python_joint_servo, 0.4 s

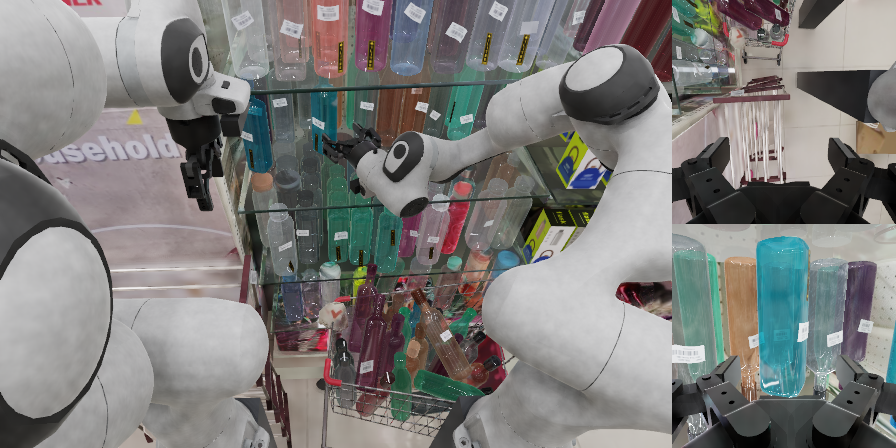R joints -33 62 53 -111 153 130 -77, 708 26 123, 88 48 -1, -48 88 -2, 85. L joints 0 -39 0 -155 0 112 46, 316 252 280, -7 -1 -100, -100 0 7, 85. Camera -215 48 768, 68 -1 -74, -1 -100 0
right.servo_j([-0.579, 1.078, 0.919, -1.934, 2.674, 2.264, -1.340])
right.gripper.move(0.085)
left.servo_j([0.008, -0.688, 0.008, -2.700, -0.006, 1.947, 0.805])
left.gripper.move(0.085)

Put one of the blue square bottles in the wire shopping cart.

right.servo_j([-0.577, 1.130, 0.931, -1.890, 2.659, 2.276, -1.347])
